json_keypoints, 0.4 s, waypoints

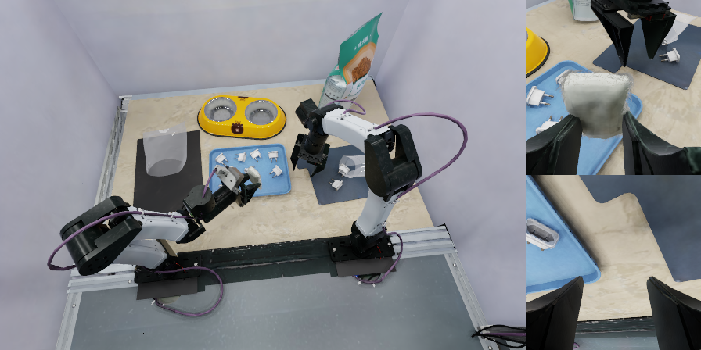R 273 -162 72, 5 10 -99, -40 -91 -12, 61. L 212 15 140, 60 -80 -2, -80 -60 0, 34. Camera -190 12 889, 49 -3 -87, -10 -99 -2
{"right": {"points": [266.9, -174.7, 191.6, 289.5, -125.4, 77.1, 257.3, -199.4, 67.7]}, "left": {"points": [140.3, 110.8, 142.3, 190.8, -1.4, 140.2, 234.0, 31.1, 140.2]}}

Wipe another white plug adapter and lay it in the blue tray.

{"right": {"points": [216.6, -270.4, 182.1, 233.7, -217.3, 68.2, 264.7, -293.0, 67.0]}, "left": {"points": [140.3, 110.7, 142.3, 204.5, 8.8, 140.3, 220.5, 20.9, 140.3]}}
